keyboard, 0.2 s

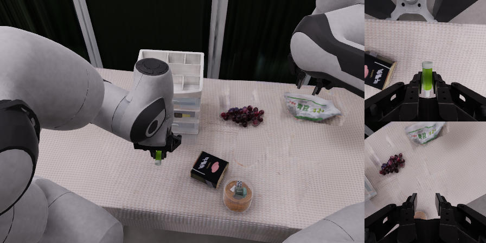R 316 553 562, 10 99 14, 81 0 -59, 32. L -65 766 501, -1 100 0, -100 -1 7, 17. Camera 910, 0 78 63, 100 0 0

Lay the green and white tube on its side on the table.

L> d3 f19 s9 x17
